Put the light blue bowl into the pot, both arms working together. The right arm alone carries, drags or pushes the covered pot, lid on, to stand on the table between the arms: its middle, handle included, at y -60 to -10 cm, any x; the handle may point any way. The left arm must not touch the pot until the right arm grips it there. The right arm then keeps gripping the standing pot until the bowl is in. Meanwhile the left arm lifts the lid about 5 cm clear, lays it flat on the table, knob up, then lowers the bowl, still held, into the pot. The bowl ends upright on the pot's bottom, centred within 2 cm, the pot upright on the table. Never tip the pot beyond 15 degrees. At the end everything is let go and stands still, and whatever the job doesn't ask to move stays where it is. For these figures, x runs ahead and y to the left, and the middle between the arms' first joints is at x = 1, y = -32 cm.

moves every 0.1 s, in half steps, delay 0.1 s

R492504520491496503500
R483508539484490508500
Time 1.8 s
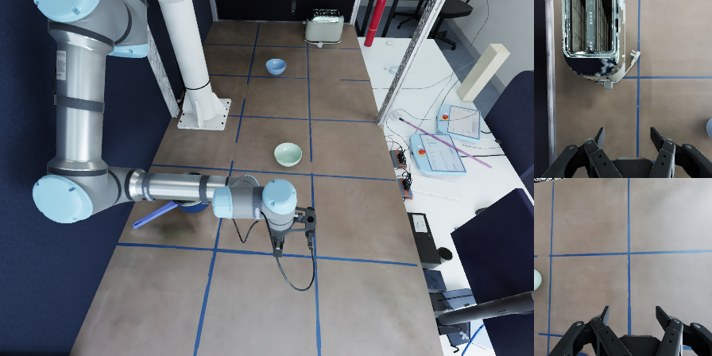C555 R505699328503600507493507401088 L538696744501600503493503400087

R461514578467480515500
R441518608453472522500
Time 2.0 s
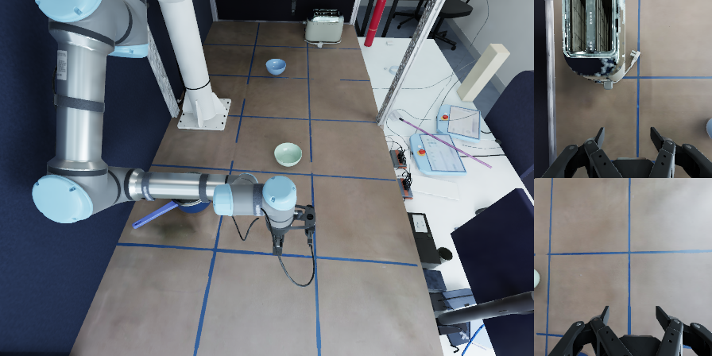C555 R504699331501600503495503400088 L538696744501600503493503400087

R411520633440462528494
R386518647433456533494
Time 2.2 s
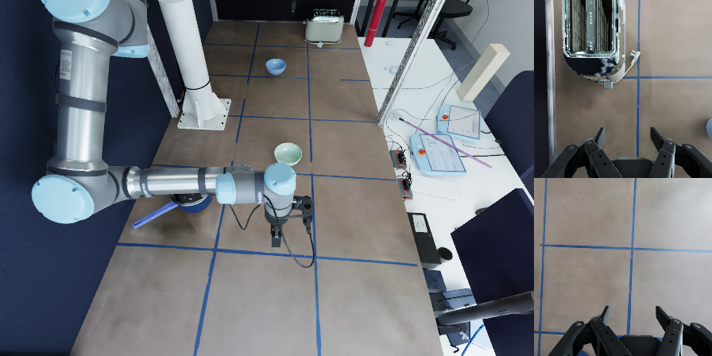C555 R501700336497600495499495400088 L538696744501600503493503400087

R358512644432452535492
R338506636434452537490
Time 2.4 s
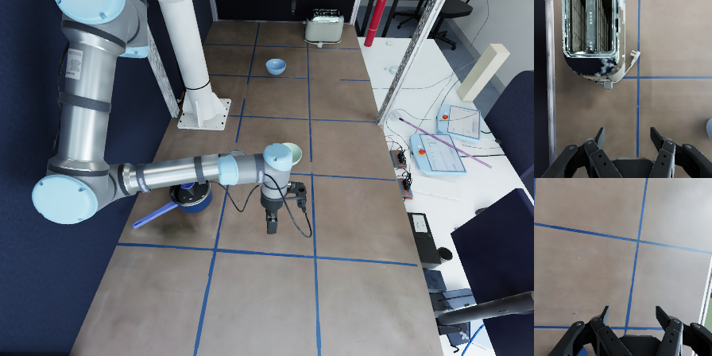C555 R495702345491598481509482402085 L538696744501600503493503400087

R317500615440452537500
R305494598447454537500
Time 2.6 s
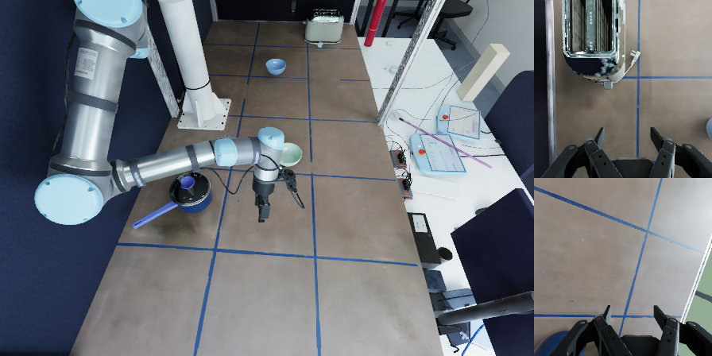C555 R485703354486593466520470407081 L538696744501600503493503400087

R294486572454458534500
R287482556460460532500
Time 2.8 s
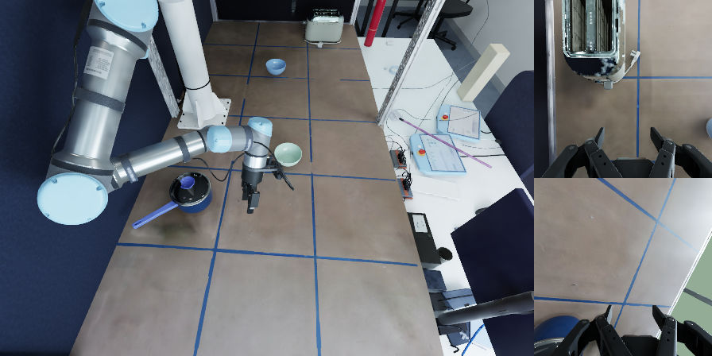C555 R474703360482587454532461413078 L538696744501600503493503400087

R282478536467464528500
R280476524473466526500
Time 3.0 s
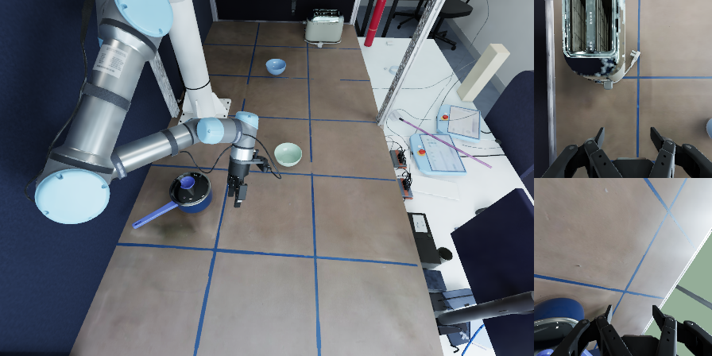C555 R461703364481582445542457420078 L538696744501600503493503400087

R281480518480466521500
R282486515485466518500
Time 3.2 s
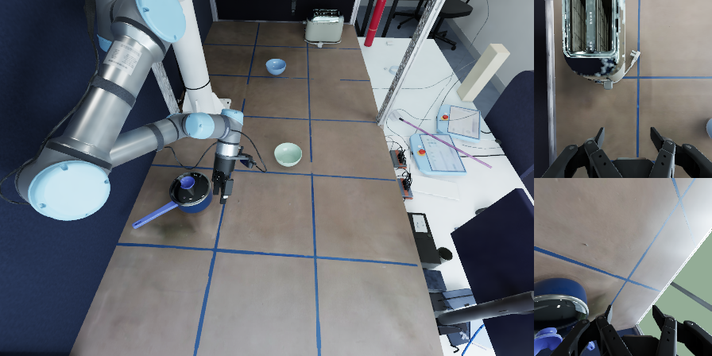C555 R447702366480577439550454426078 L538696744501600503493503400087

R295494517491466511494
R306502518497468505494
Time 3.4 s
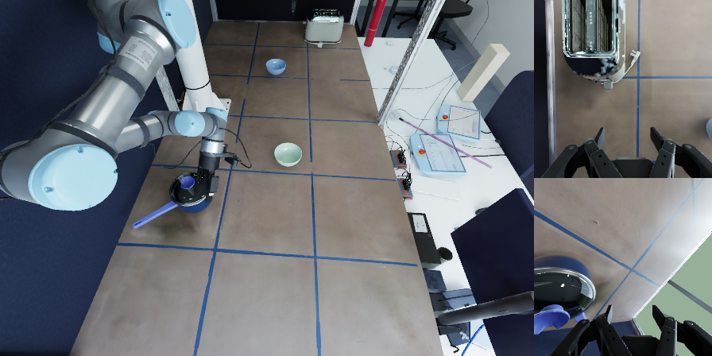C555 R433701367481574435557454432078 L538696744501600503493503400087

R324510521503470497493
R337518524508472493490
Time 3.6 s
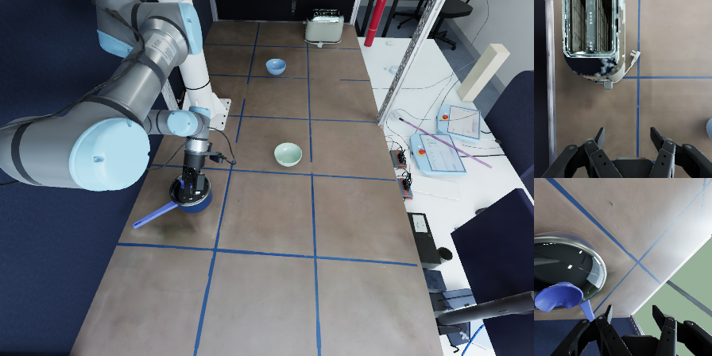C555 R421701368485572433562454437075 L538696744501600503493503400087

R349530527516474484500
R354540531520476479500
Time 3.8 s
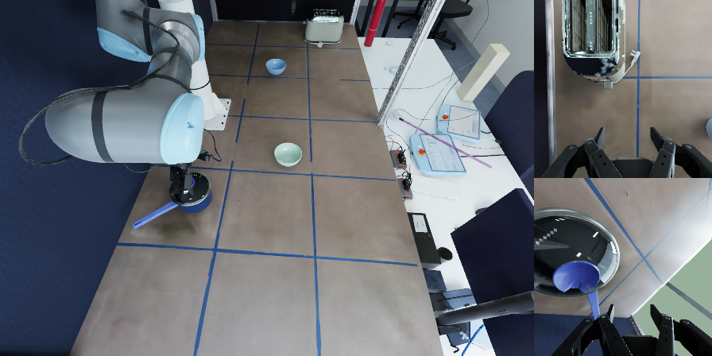C555 R411703369490573433565453440071 L538696744501600503493503400087

R361554538528478470495
R365566543534478463500
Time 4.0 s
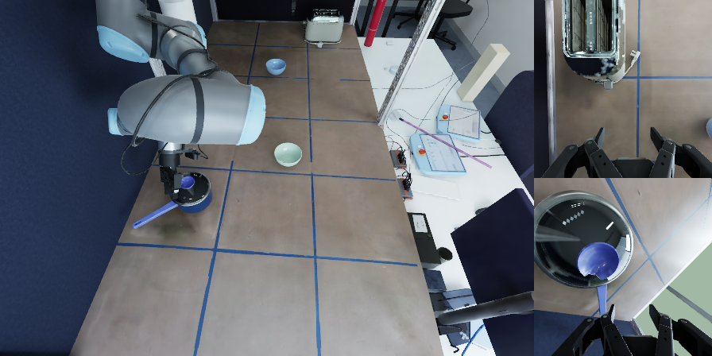C555 R402705371497576435566452442068 L538696744501600503493503400087

R385566540534482463500
R401562537533486466500
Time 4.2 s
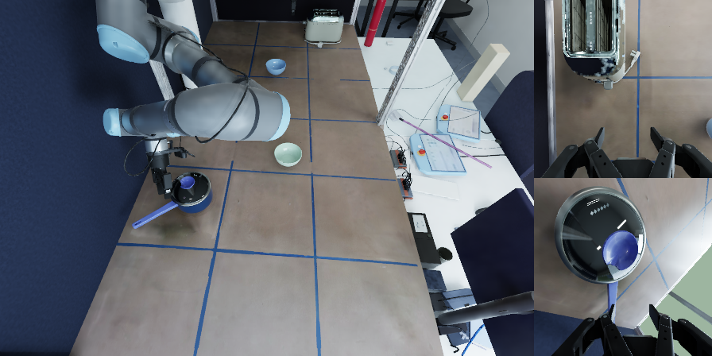C555 R393710374509580441565450442067 L538696744501600503493503400087

R431544527525492475500
R456528519518496484500
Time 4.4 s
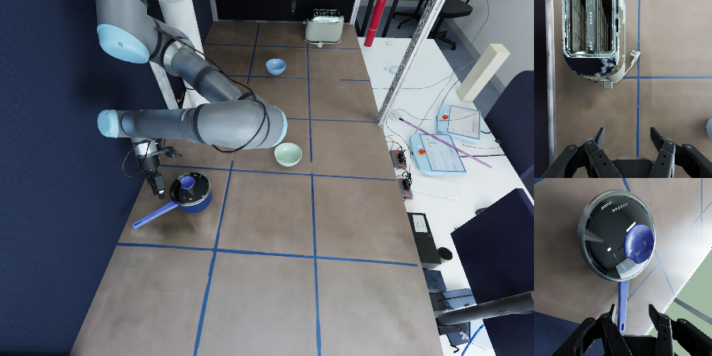C555 R388713375514582445563450441066 L538696744501600503493503400087

R476514510510498492500
R487506506505500496500
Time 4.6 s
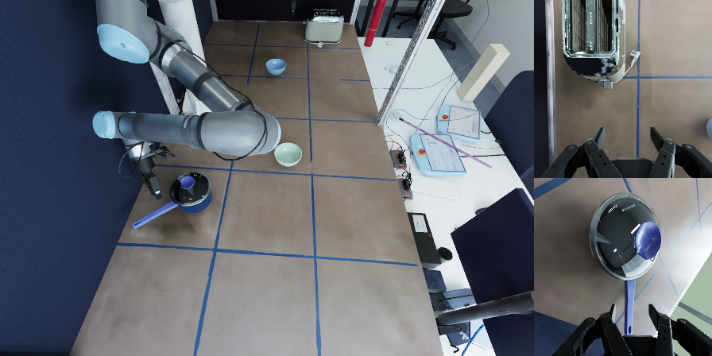C555 R385715376518584449562450440066 L538696744501600503493503400087

R494502502
hold
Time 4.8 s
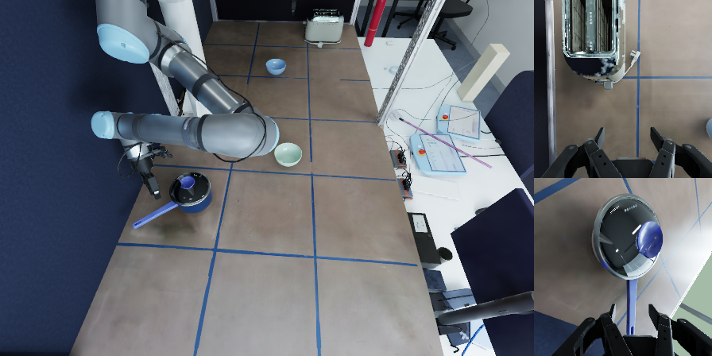C555 R384715377519585450562450439066 L538696744501600503493503400087

hold
hold
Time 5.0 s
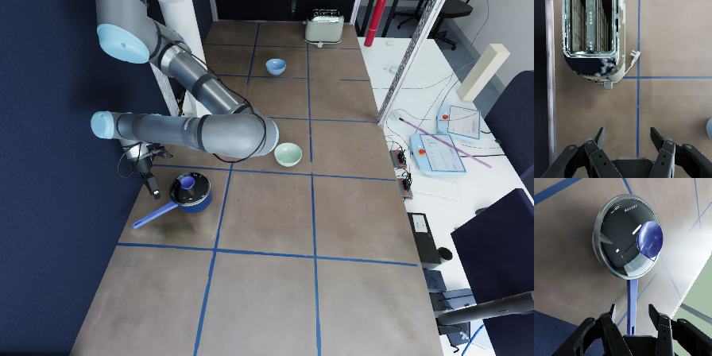C555 R384715377519585450561450439066 L538696744501600503493503400087

hold
hold
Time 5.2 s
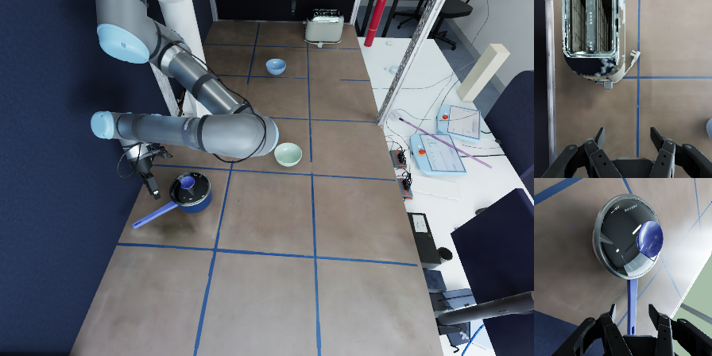C555 R384715377519585450561450439066 L538696744501600503493503400087

R505516490
R510532478500502500500
R516558459500504500495
R522580444500506500495
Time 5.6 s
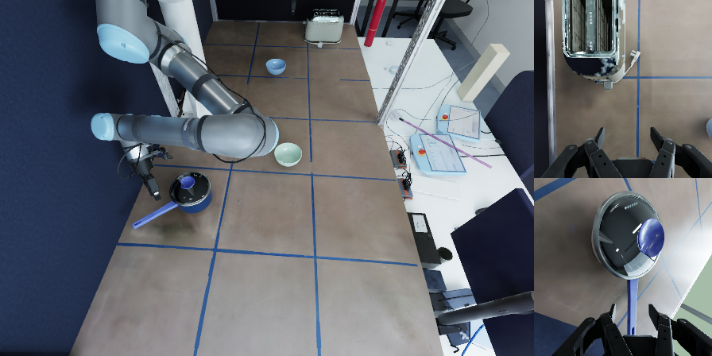C555 R384717376519585450561450439066 L538696744501600503493503400087

R524590439500506500494
R526594439
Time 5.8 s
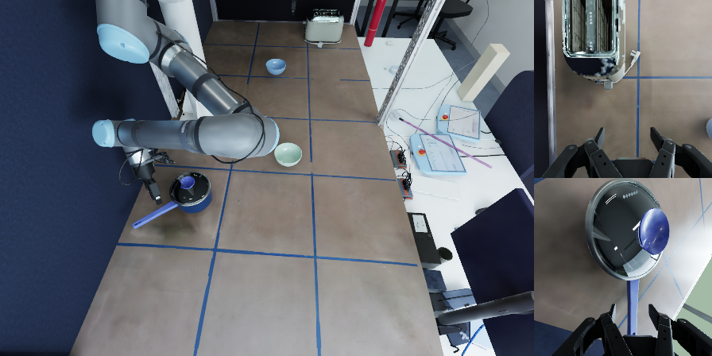C555 R386721373519585450561450438064 L538696744501600503493503400087

R521582449
R518570458
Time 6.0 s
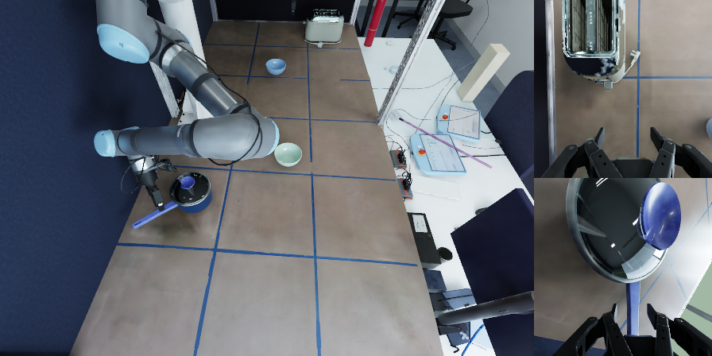C555 R387727369518585450560450437061 L538696744501600503493503400087

R511544471500502500480
R507524483500502500480
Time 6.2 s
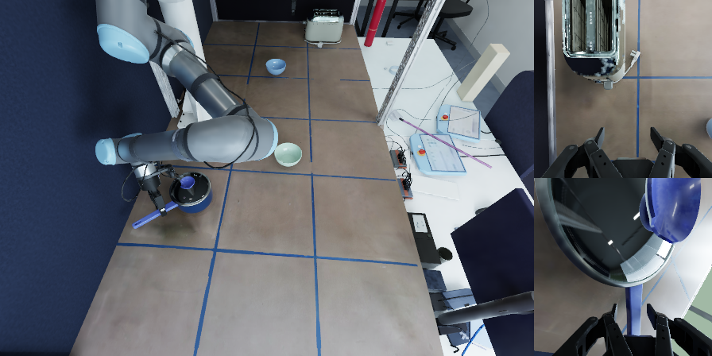C555 R388731366518585450560450437060 L538696744501600503493503400087

R503510491500500500460
R501500496500500500460
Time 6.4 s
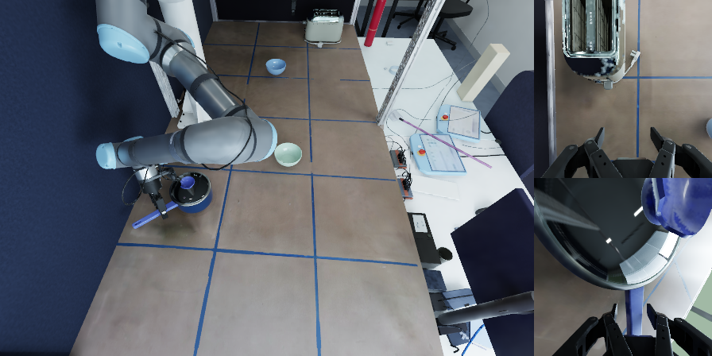C555 R389733365518585450559450437053 L538696744501600503493503400087

R501498497500500500460
R500496500500500500460
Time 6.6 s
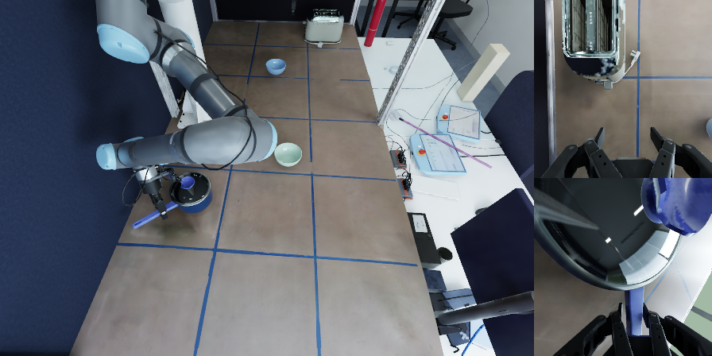C555 R389733365518585450559450437033 L538696744501600503493503400087

R502498499500500500474
R502498499500500500474
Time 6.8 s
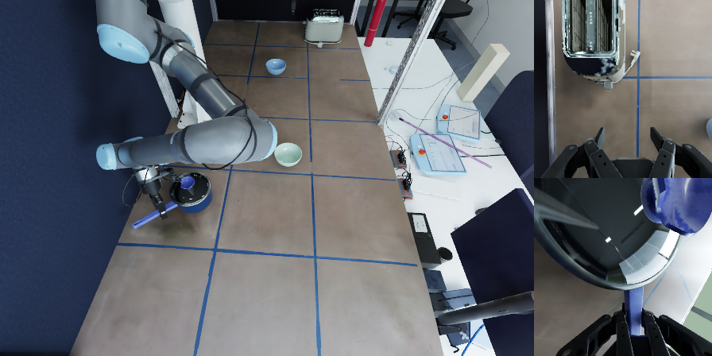C555 R389733365518585450560450437027 L538696744501600503493503400087

R502498499500500500474
hold
R508488512
R514478523
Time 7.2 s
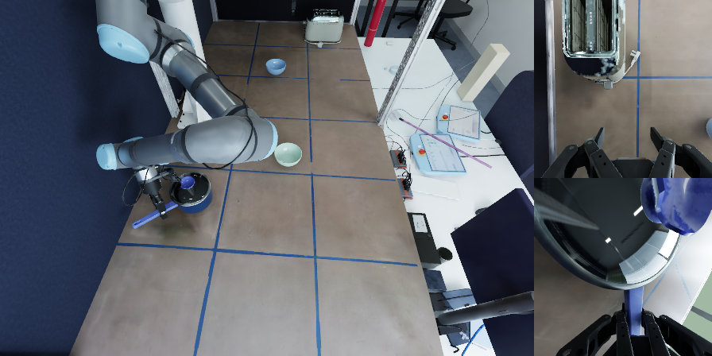C555 R389733364518585450560450437027 L538696744501600503493503400087

R532478551502496499490
R550480574503492497490
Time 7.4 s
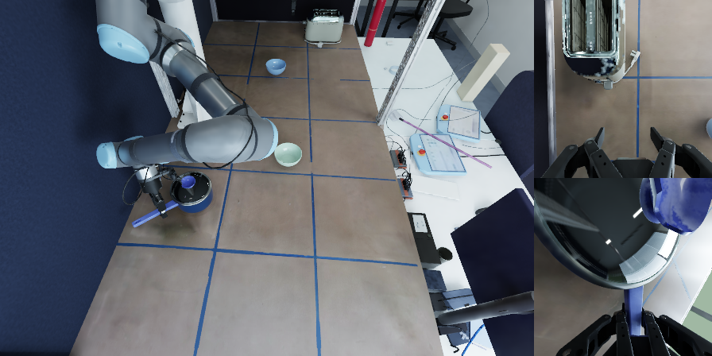C555 R390732366518585450560450437027 L538696744501600503493503400087

R571486607504486494490
R586492634508482493490
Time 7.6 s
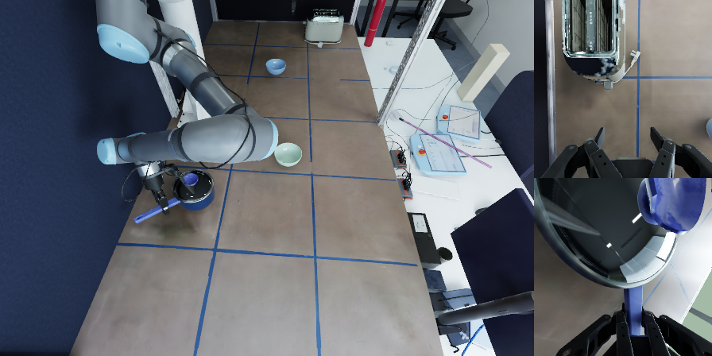C555 R392731369519585451560450438027 L538696744501600503493503400087

R599496653510480491490
R610498666510478491490
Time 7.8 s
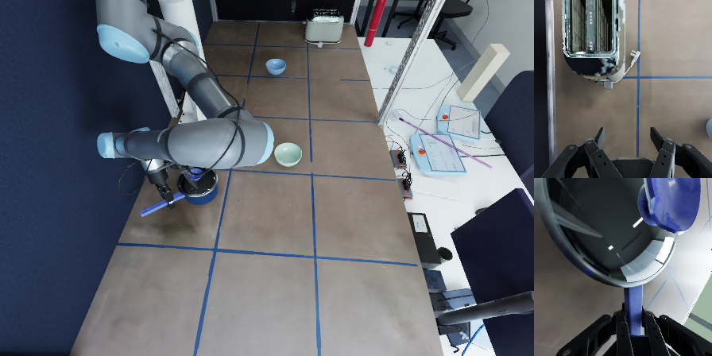C555 R397730377521585452562450439027 L538696744501600503493503400087

R616498672511478490490 L495500478500496500500
R619498675511476490490 L492500456500494500500
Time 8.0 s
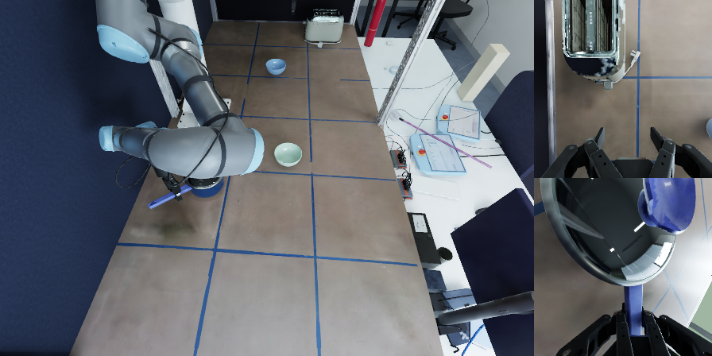C555 R403730387525586455564451441027 L538696744501600503493503400087

R622496677511476490490 L483502411500488500500
R624496676511476490490 L475504373500482500500
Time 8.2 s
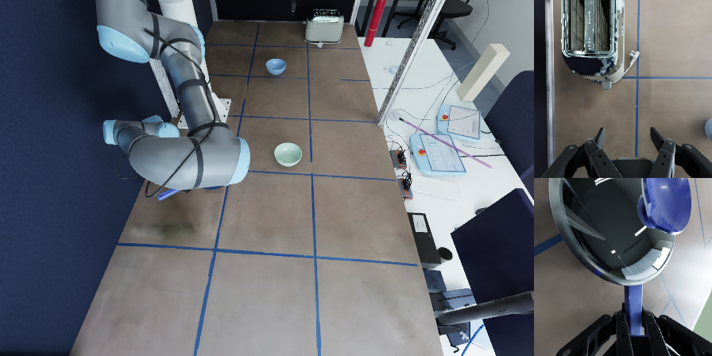C555 R411730400530587460566451443027 L538696741501600503494503400087

R624496676511476490490 L469504335500476500500
R624496676511476490490 L463504312500472500500
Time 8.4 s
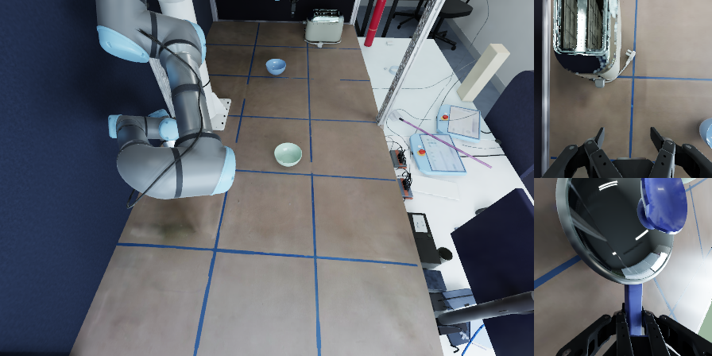C555 R417730407532587462567451445027 L537696735500600503497503400087

R626496675510476491490 L459504294498470501500
R626496675510476491490 L456504285497468499500
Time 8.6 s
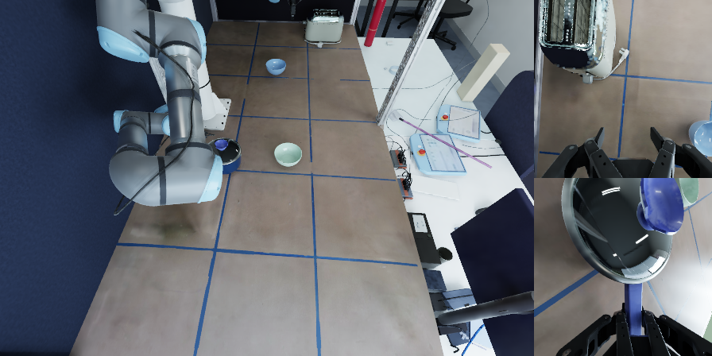C555 R424730418536587466569451447027 L535697724500600503503503400087

R627496673510476491490 L457504280497468499500
R627496673512476492490 L456504279497468499500
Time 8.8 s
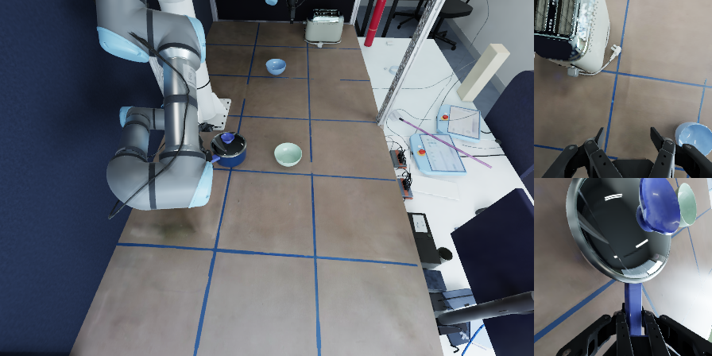C555 R431730429539587470571451449027 L533697711500600503509503400087

R627496673512476492490 L456504277500468500500
R627496675512476492490 L456504277500468500500
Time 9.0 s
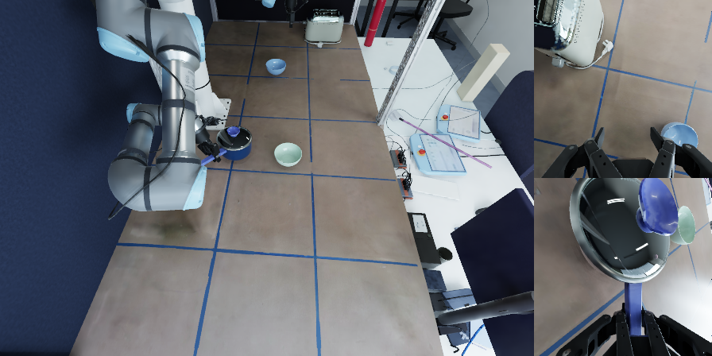C555 R440730441542587475573451453027 L529697694500600502518502402087

R629496674512476492490 L456504277500468500500
R629496674512476492490 L456504277497468499500
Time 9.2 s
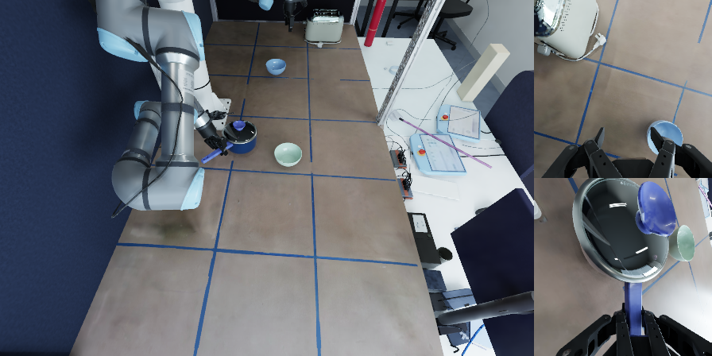C555 R445730449544587478574451454027 L528698684500600502523502403087

R629496674512476492490 L456504277497468499500
R627496675512474492490 L456504277497468499500
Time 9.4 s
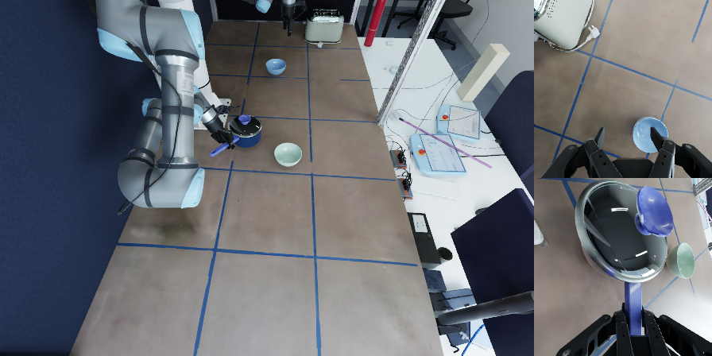C555 R453730459546587482576451457027 L525698671500600502529502404087

R626496675513474494490 L455504275497468499500
R624494676513474494490 L455502275498468501500
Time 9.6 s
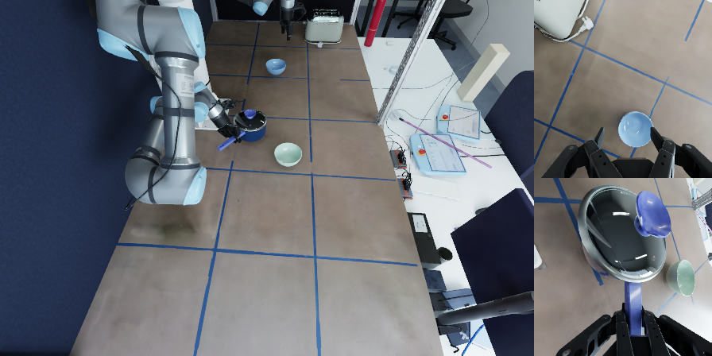C555 R462730472549586488577451460027 L522698654500600502537502407087

R620494679513474494490 L455502275500468500500
R619494680513474494490 L456502277500468500500
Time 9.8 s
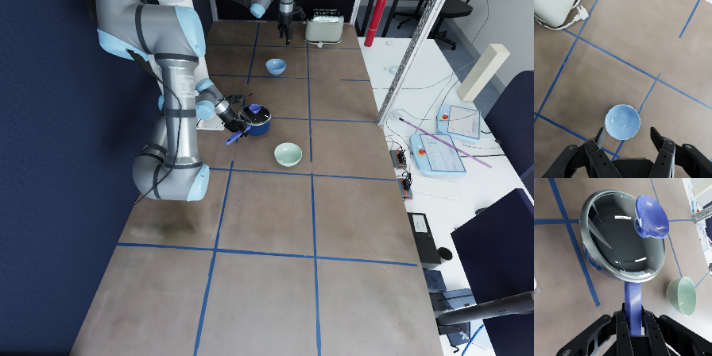C555 R468730480550586492579451463027 L520699644500600501542501409087

R615494683513474494490 L456502277500468500500
R613494684513474494490 L456504277497468499500
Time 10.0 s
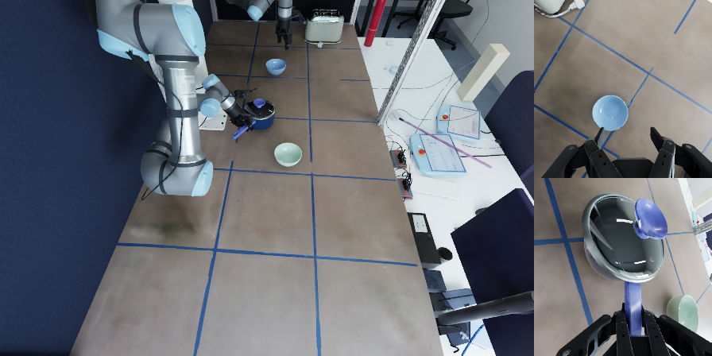C555 R474730491551586497580451466027 L517699630500600502548502412087

R609494683513476494490 L455504275497468499500
R606494680511476494490 L455504275497468499500
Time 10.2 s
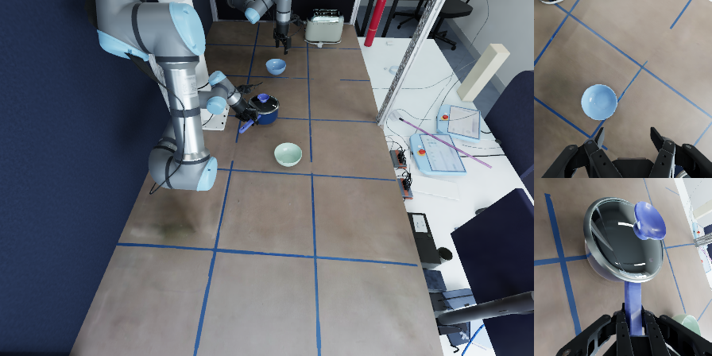C555 R481730502552585502581451469028 L515699617500600501554501416087

R592494663511478496490 L456504277500468500500
R579494644511480496490 L456504277500468500500
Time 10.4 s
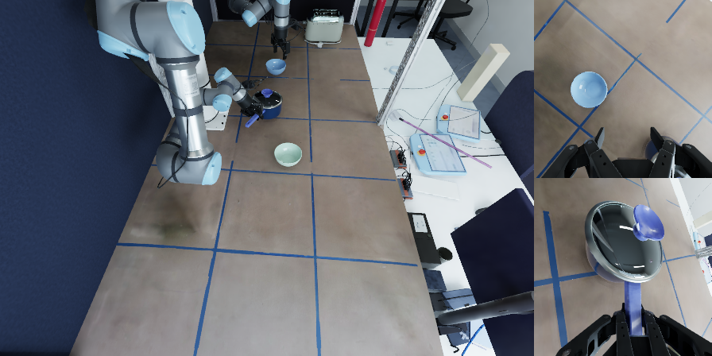C555 R489730515553584508583451472028 L512700600500600501561501420087

R561500615513482496490 L457504287500468500500
R546506588517482494490 L459504299500470500500
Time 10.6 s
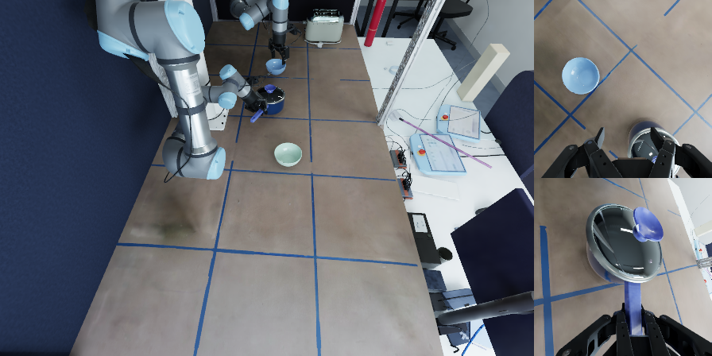C555 R492730521553584511583451474028 L510700590500600501564501424087

R533510561519484494490 L466502332500474500500
R523514543519484494490 L472502364500480500500
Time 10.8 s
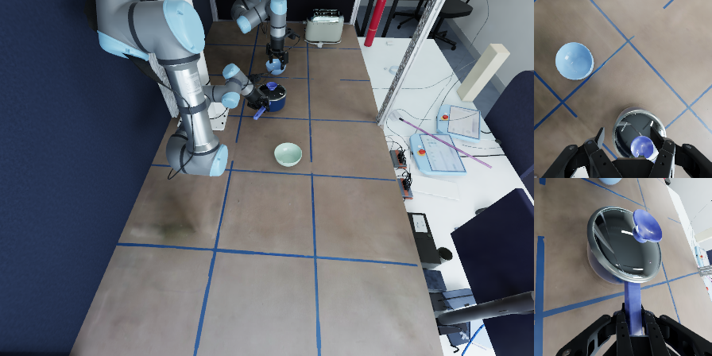C555 R495730527553583515584451476028 L507700578500600501569501428087

R515510527515488495490 L480500408500486500500
R509506516511492496490 L487500443500492500500
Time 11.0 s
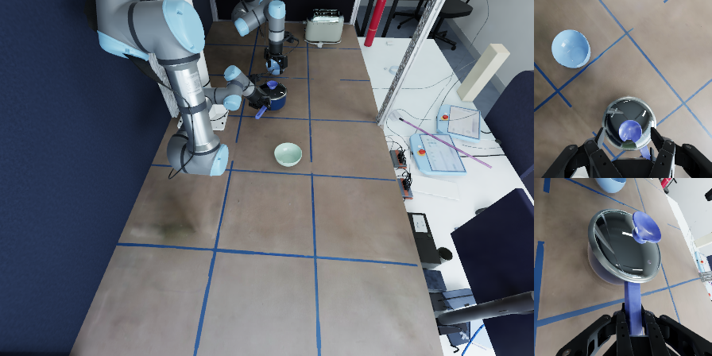C555 R496731530554582520584451477028 L506700569500600501573501431087

R507504508506496498490 L494500468
R506502504 L497500484
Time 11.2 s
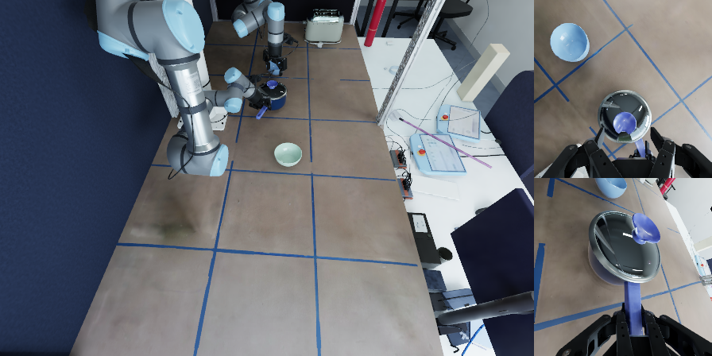C555 R496732531554581524584451477028 L505700565500600501574501433087

R505500503 L499502492
R504500501
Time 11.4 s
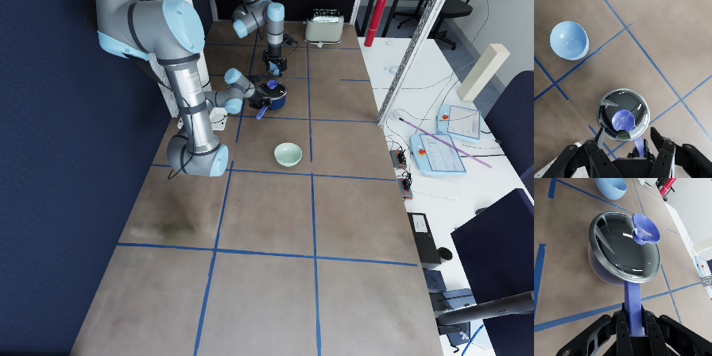C555 R497732531554581525584451477028 L504700563500600500574501433087

R504498501
hold
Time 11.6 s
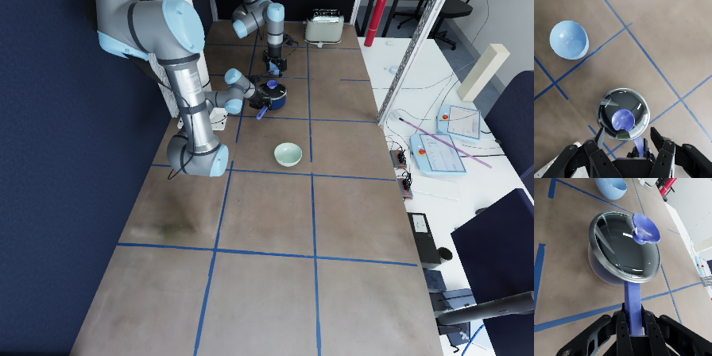C555 R497732531554581525584451477028 L504700563500600501574501433087

hold
hold
hold
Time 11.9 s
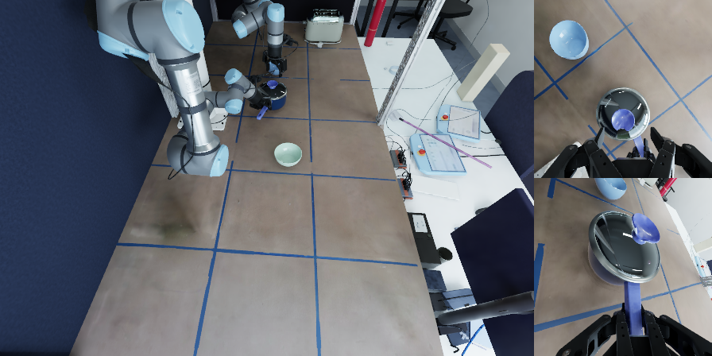C555 R497732531554580525584451477028 L504700563500600501574501433087

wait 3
L497522503
L491544505
L489576506497500499500
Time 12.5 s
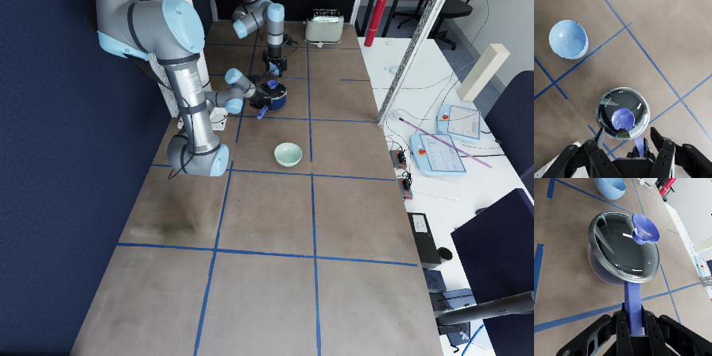C555 R497732531554580525584451477028 L504701563500600500574500433087

L487600506
L491600505
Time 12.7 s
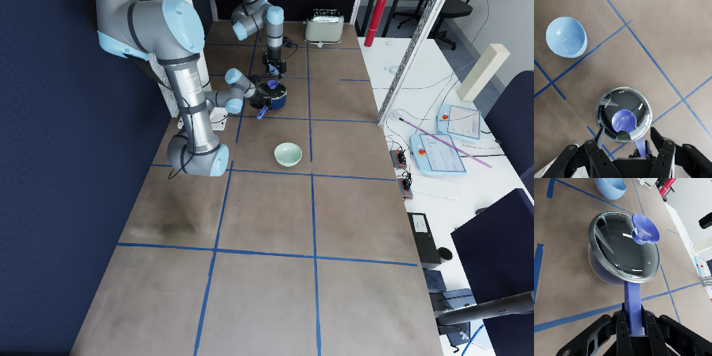C555 R497732531554580525584451477028 L504705563500600500574500433087

L493590504
L497562503500500500486
